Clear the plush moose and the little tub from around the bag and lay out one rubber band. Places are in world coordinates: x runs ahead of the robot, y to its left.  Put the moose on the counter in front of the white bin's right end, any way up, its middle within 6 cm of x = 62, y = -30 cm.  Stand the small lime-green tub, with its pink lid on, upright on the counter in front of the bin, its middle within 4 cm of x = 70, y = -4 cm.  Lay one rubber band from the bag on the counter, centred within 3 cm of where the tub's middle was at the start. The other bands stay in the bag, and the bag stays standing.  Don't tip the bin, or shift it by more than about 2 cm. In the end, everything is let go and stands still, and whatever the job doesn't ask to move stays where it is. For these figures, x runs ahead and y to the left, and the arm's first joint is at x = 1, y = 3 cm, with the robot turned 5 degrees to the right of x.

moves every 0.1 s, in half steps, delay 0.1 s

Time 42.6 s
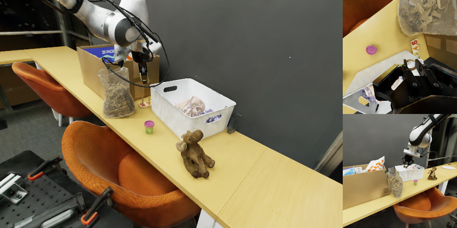C532 R473585446503593536468466588030e419485326

R535658515523442485490
R530642533519458490490
R528628545515472493490
R524614562513486494490
R520604578512494496490
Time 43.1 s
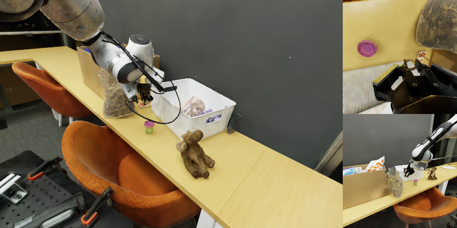C532 R472609446497591542443463574030e428495328

R521594581510500497490
R524588577508502496490
R533576566508502495490
R541566556507504494490
R547558545505504493490
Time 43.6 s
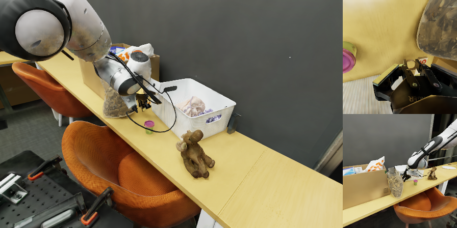C532 R468624456494589545442461571030e430509335

R547554539505504493490
R546542532503504493490
R543532522502502494490
R540524517502502494490
R540518513502502494490
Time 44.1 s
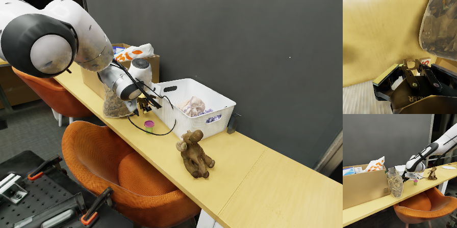C532 R469628460495589546442460571030e430516338

R539518510500502494490
R538518508
R533514508
R527504512
R520490516
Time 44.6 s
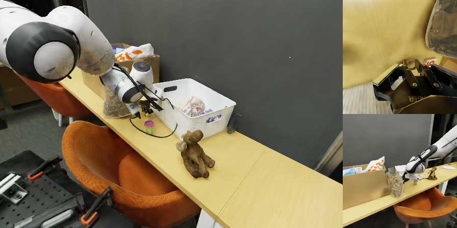C532 R472632460497589546442461572030e429519338

R511490511
R505490504
R502492501
R499494497
R499496497
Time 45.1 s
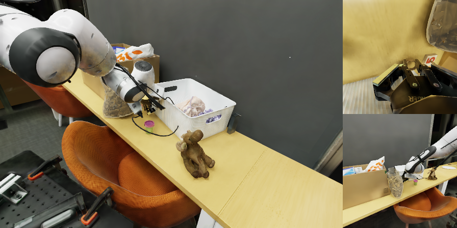C532 R474631461498589547441461571030e429521339

R497498497
R497498497
R497498497
R497498497
R497498497
R497498497
R497498497
R497498497
R497498497499500502517
R497498497499500502517
R499496497500500500517
R499496497500500500510
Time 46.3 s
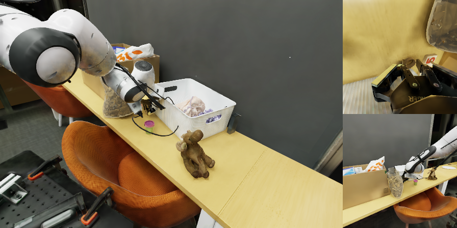C532 R474631461498589546441461571041e429521339

R499496497
R499498497
hold
hold
hold
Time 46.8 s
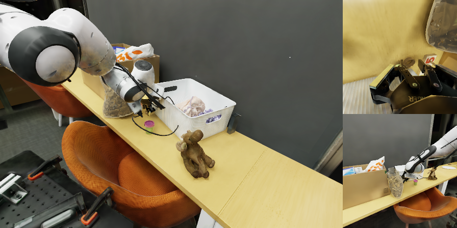C532 R473631461498589546441462571047e429521339

hold
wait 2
R504482491
R503464480
R509442465
R511426453
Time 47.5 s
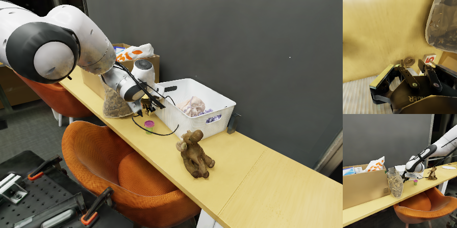C532 R474629460498589546441462571047e430518338

R515412437
R515404427
R507398424502500501514
R499394423502500501514
R487408437502500501522
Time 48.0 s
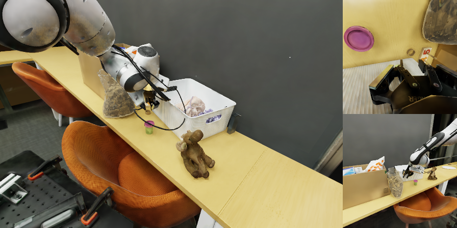C532 R479611448498589546442462572058e431501329

R480426450502498501513
R480454469502498501510
R482478485
R488492498
R493498506
